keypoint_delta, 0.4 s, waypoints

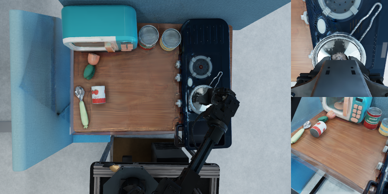R 239 642 -31, 0 100 1, 100 0 -1, 30. Camera 743, 6 100 -4, 100 -6 0

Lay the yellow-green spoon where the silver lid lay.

R489477498488500501510500501
